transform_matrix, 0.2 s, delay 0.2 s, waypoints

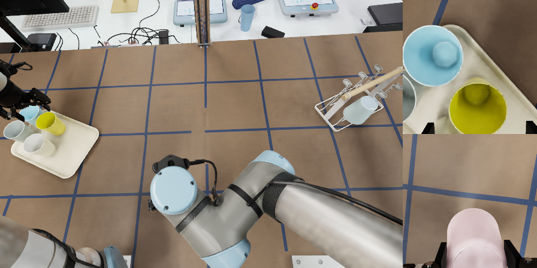R 264 86 131, 6 15 -99, 15 -98 -14, 62. L 586 602 131, 0 0 -100, 43 -90 0, 87. Camera 181 -22 795, 42 4 -91, -2 -100 -5
right matrix: 0.987 0.151 0.058 0.264 0.141 -0.979 0.147 0.086 0.078 -0.137 -0.988 0.131; gripper: 0.062
left matrix: 0.905 0.426 -0.003 0.586 0.426 -0.905 0.000 0.602 -0.003 -0.001 -1.000 0.131; gripper: 0.087

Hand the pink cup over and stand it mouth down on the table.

right matrix: 0.985 0.174 -0.002 0.230 0.174 -0.985 -0.003 0.036 -0.002 0.002 -1.000 0.112; gripper: 0.021
left matrix: 0.906 0.424 0.001 0.586 0.424 -0.906 0.001 0.602 0.001 -0.001 -1.000 0.132; gripper: 0.088
